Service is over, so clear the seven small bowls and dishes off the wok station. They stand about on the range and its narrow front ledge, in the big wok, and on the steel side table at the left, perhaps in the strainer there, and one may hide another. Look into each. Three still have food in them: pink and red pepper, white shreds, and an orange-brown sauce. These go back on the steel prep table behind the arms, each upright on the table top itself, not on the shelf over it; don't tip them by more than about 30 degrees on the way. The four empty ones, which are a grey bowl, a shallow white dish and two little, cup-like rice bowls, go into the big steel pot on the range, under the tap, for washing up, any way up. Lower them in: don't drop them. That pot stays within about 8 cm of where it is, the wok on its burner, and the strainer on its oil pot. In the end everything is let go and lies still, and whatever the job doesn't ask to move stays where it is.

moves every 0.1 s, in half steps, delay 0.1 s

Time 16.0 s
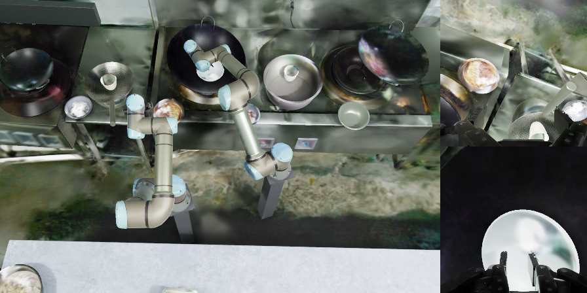C561 R481999675534590527426543449028 L396937539485588544406501466088

R415538459505484495500
R425532463503486494500
R483508489
hold
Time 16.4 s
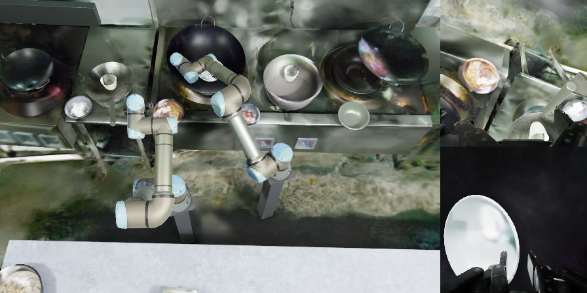C561 R465999668535588532433547443028 L396937539485588544406501466088

hold
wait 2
R507520509
R523560524502500498500
R530578527
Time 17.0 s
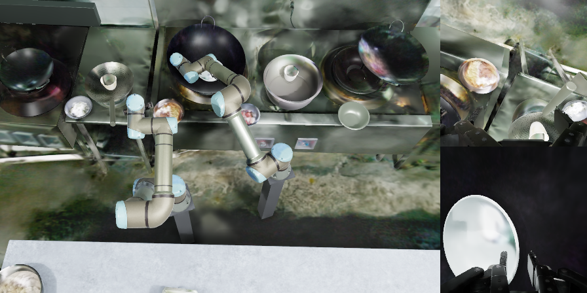C561 R466999669535588532433547443028 L396937539485588544406501466088

R524556518
R507518505
hold
hold
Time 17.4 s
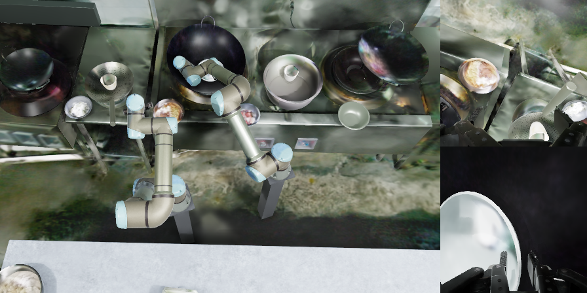C561 R469999672536587533433548444028 L396937539485588544406501466088

hold
R502502500500500498485
R502504500500500500485
R502506502500500500486
R500506502
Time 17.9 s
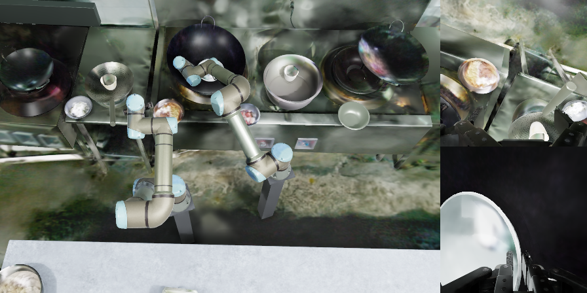C561 R470999672536587533433549444014 L396937539485588544406501466088

R502504502
R502502502
R502504502
R504506503
R504506503
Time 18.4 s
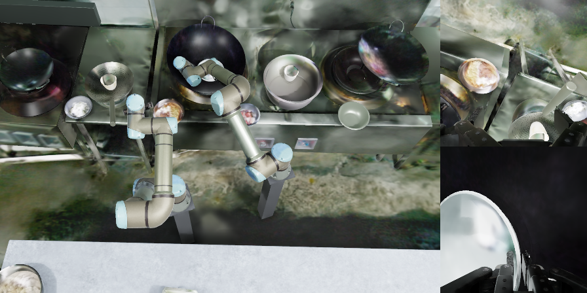C561 R470999672536587533433549444014 L396937539485588544406501466088

R504504501
hold
hold
hold
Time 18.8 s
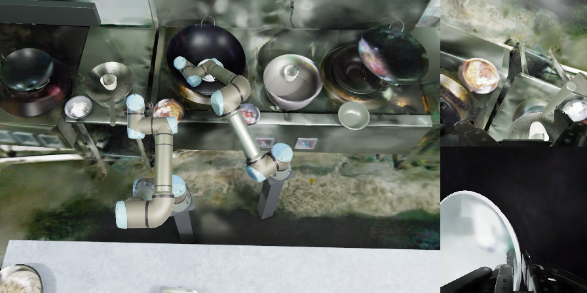C561 R470999672536587533433549444014 L396937539485588544406501466088

hold
R500500500500500500486
R500500500500500500486
R500498500500500500486
R500498500500500500493
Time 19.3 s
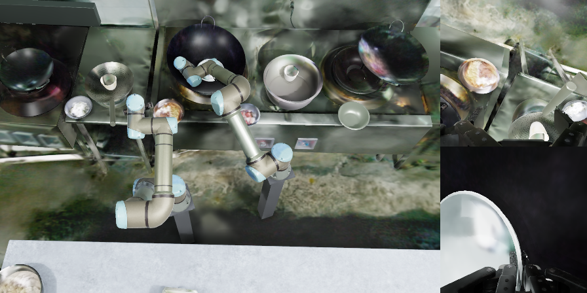C561 R470999672536587533433549444007 L396937539485588544406501466088

R500480500500500500493
R500460500500500500493
R523424505500512500493
R547402511500524498493
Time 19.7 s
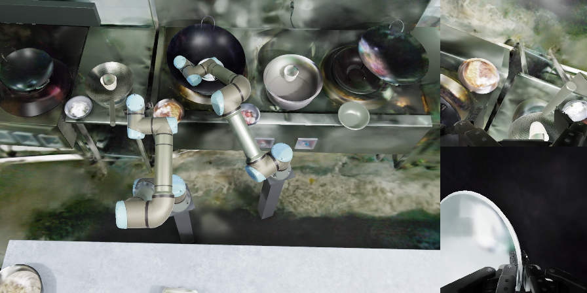C561 R471999672536587532433548444007 L396937539485588544406501466088

R575392515500536498493
R583396516500536498493
R588398517500538500493
R586398517500538500493
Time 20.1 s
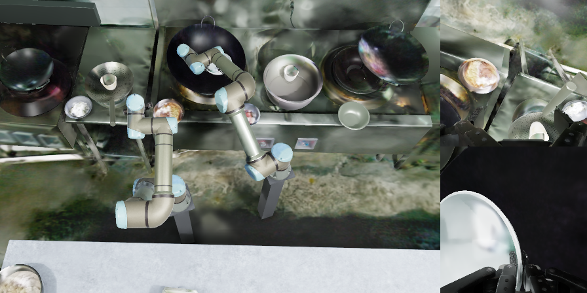C561 R483999674543587524424549458007 L396937539485588544406501466088

R586398517500538502493
R584398517500538500493
R586398517500538500493
R585398515502538500493
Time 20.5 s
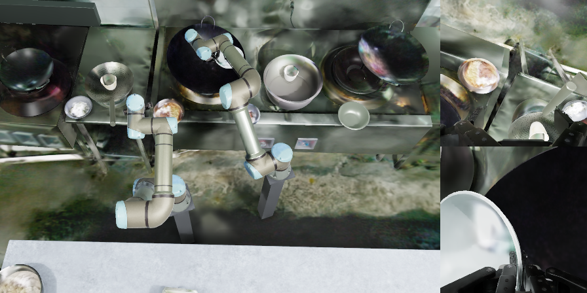C561 R499999677547587512416549477007 L396937539485588544406501466088

R557438508502524500493
R523468505502510500493
R500496500
hold
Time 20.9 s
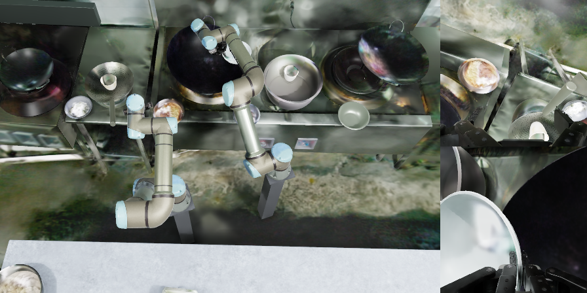C561 R508991679548587506413549489007 L396937539485588544406501466088

hold
hold
hold
R524498504502508502493
R589502511503528507493
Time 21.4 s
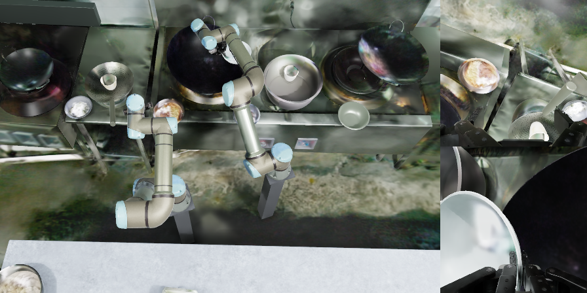C561 R508991679548587506413549489007 L396937539485588544406501466088

R682508513504556513493
R763514500508584517493
R807518473509602520493
R706512472506570511493
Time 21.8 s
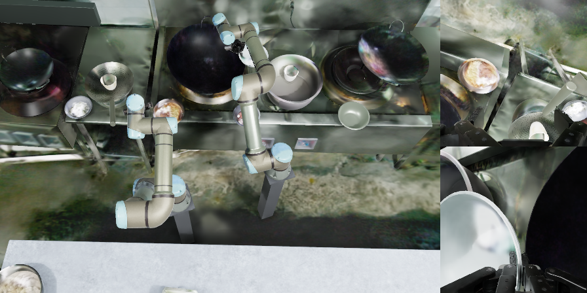C561 R541992680541591492412542523007 L396937539485588544406501466088

R703512451506572511493
R702516431508578511493
R758524399510600514493
R690518405508580511493
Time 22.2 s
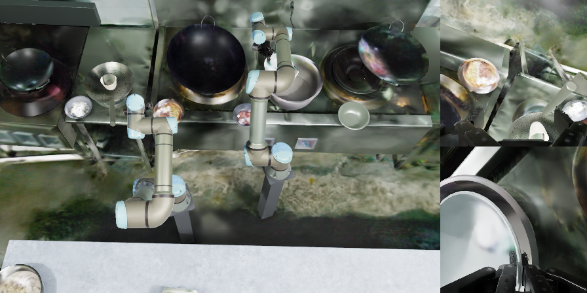C561 R582995669526594479433533566007 L396937539485588544406501466088

R617514432505552507493
R551506467501524504493
R511502492500506500493
hold
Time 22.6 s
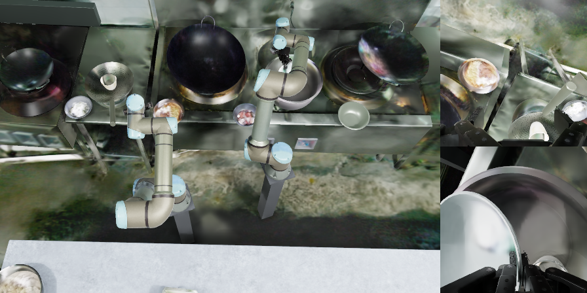C561 R603997659516596476454529584007 L396937539485588544406501466088

hold
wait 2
R501526504
R502590510
R502670514
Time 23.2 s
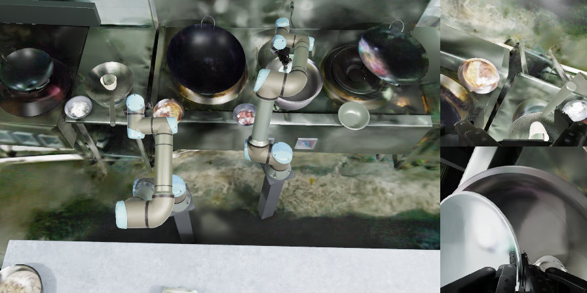C561 R603999659516596476454529584007 L396937539485588544406501466088

R499720504
R497710492
R496650485
R498574490
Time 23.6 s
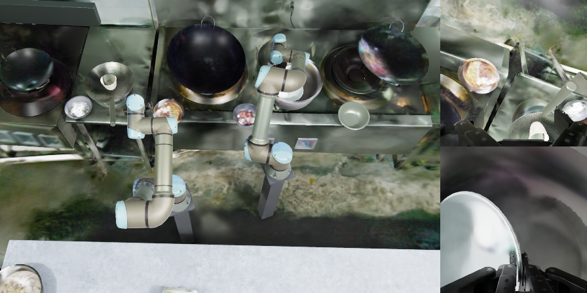C561 R603999660516596476454529584007 L396937539485588544406501466088

R498522498
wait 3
R500504498
R500506500
R500506500
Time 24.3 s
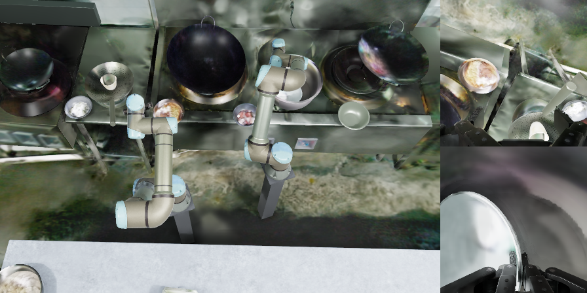C561 R602999659516596476454529584007 L396937539485588544406501466088

R500508500
R502506500
R500506500
R500506498
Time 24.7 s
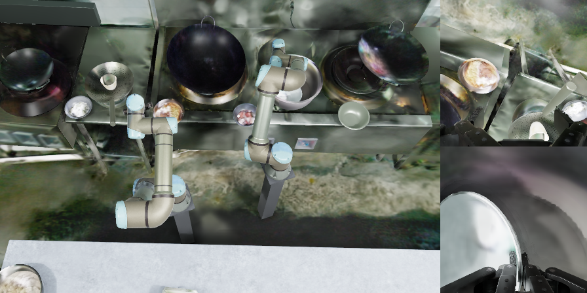C561 R602999659516596476454529584007 L396937539485588544406501466088

R500508498
R500508498
R500508500
R500508500
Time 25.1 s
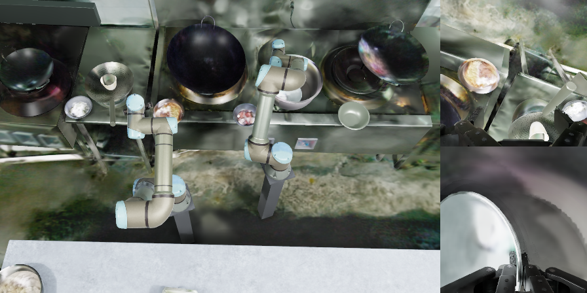C561 R602999659516596476454529584007 L396937539485588544406501466088

R500508500
R500500500
R500500500
hold
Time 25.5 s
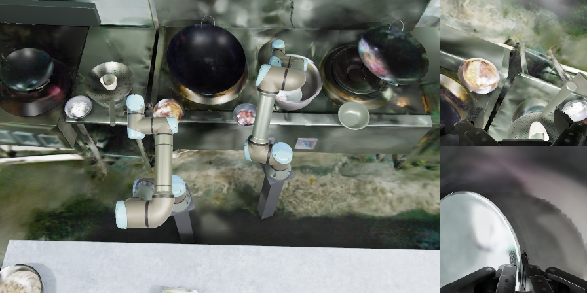C561 R602999659516596476454529584007 L396937539485588544406501466088

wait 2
R500498500500500500528
R500498502500500500528
R500496502500500500528
R500494502500500500517
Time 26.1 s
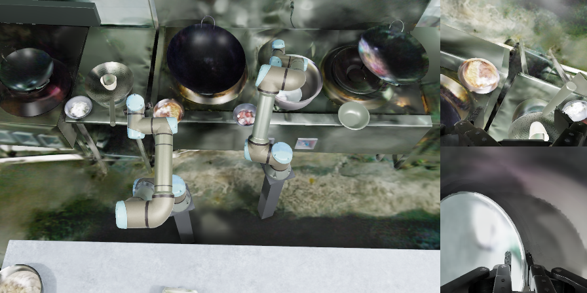C561 R602999659516596476454529584024 L396937539485588544406501466088

R495478503500500500505
R493462509
R507422507500512500500
R522398501500522500500
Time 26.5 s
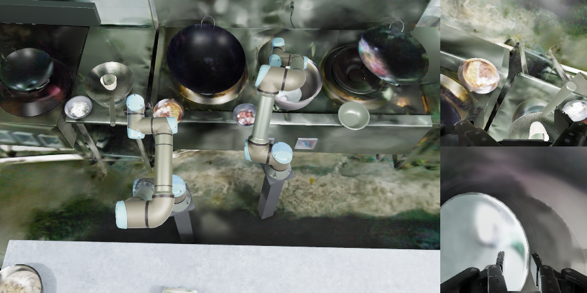C561 R602999660516596475455529584035 L396937539485588544406501466088

R555384494502532500500
R574392491502534500500
R591398489500530500500
R589398489500524500500
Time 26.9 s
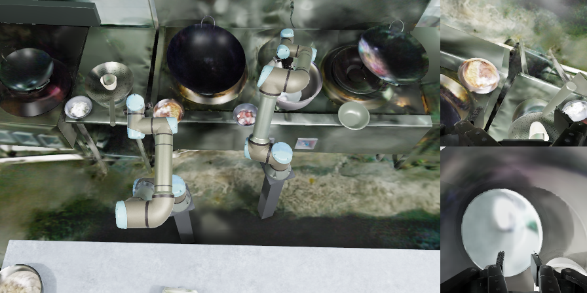C561 R612999659511596473471529591035 L396937539485588544406501466088

R589400489500518500500
R591400489500516500500
R557436494500510500500
R525472496
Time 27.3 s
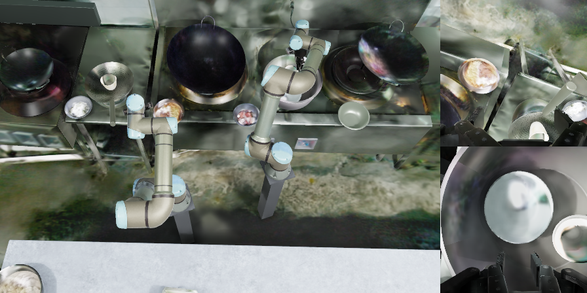C561 R627999657508596472482529594035 L396937539485588544406501466088

R500498498
hold
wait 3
R521504495500504500500
R583514486500516502500
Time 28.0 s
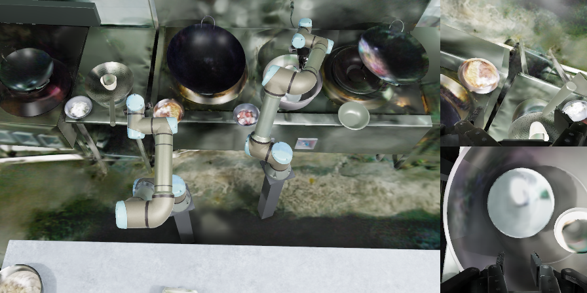C561 R629999657508596472483529594035 L396937539485588544406501466088

R666530468497530504500
R743548441495544505500
R787560403495552505500
R695544426497536504500
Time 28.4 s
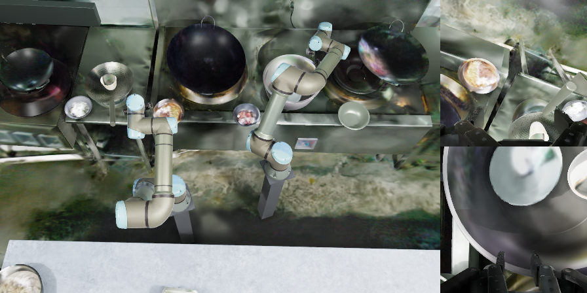C561 R660999650500595470501530595035 L396937539485588544406501466088

R694546403497538506500
R702550378497542506500
R682544387497538506500
R646540390497532504500
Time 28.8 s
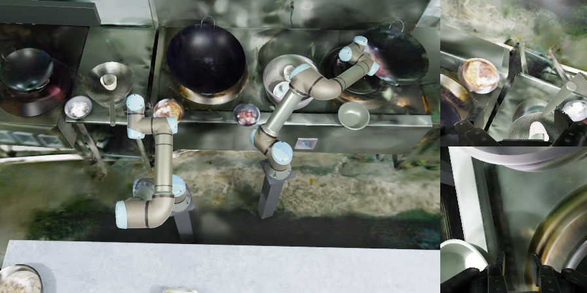C561 R699999630489595469525532591035 L396937539485588544406501466088

R620534398499526504500
R623538391499528504500
R554520449500512502500
R514508488
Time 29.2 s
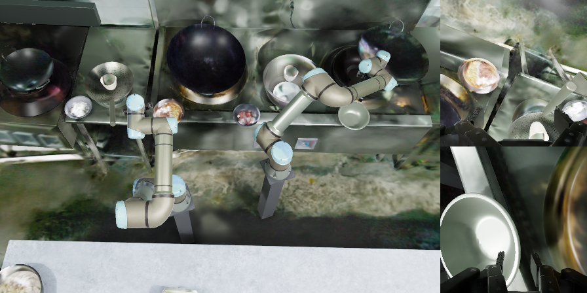C561 R720999613482594471538533586035 L396937539485588544406501466088

hold
hold
hold
hold
hold
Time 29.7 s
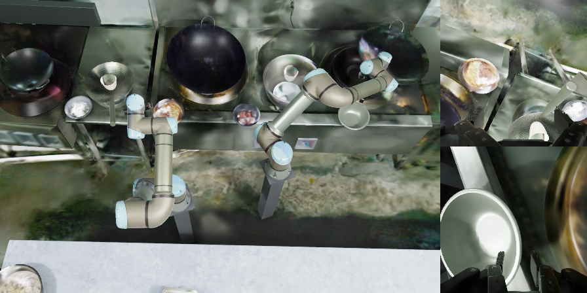C561 R720999612482594471539534586035 L396937539485588544406501466088

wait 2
R493526493
R481574481
R473592476
R482558483
R495514495
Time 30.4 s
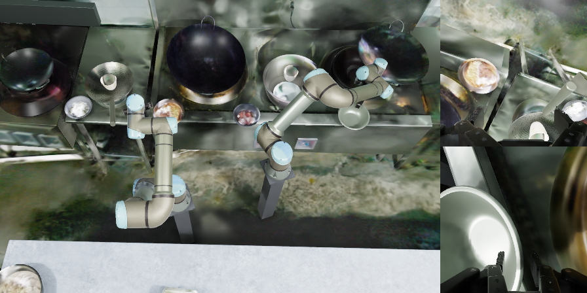C561 R717999610482594471539534586035 L396937539485588544406501466088

R500496498
R500496498
R500496498
hold
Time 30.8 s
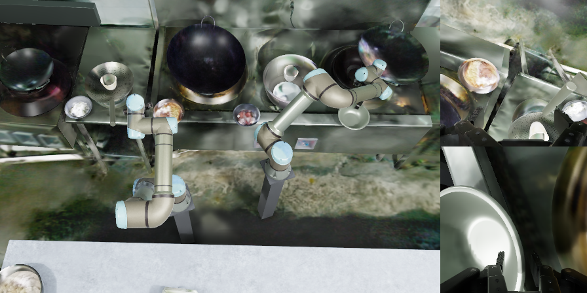C561 R717999609482594471539534586035 L396937539485588544406501466088

hold
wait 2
R500500500500500502464
R500500500500500502464
R500500500500500500466
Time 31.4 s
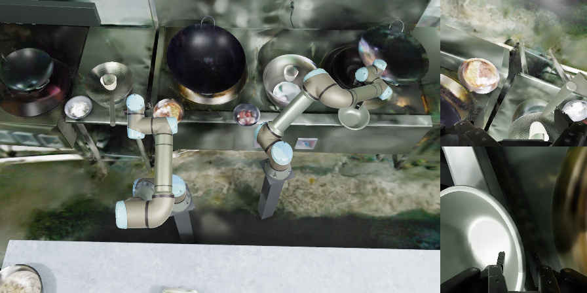C561 R717999609482594471539534586026 L396937539485588544406501466088

R500504500500500500481
R500502500500500500490
R500500502500500502490
R500480502500500500490
